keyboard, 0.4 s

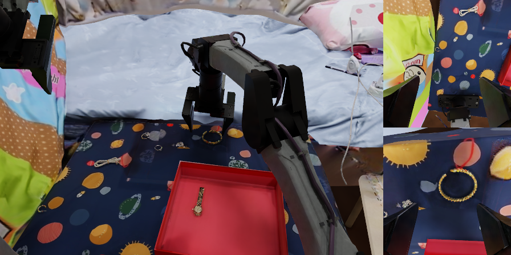R 44 505 653, 1 97 24, 99 3 -15, 85. L -285 237 426, -3 86 50, 100 3 2, 87. Camera 549, 0 61 79, 100 0 0

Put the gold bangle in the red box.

R> d3 f4 w3 i1
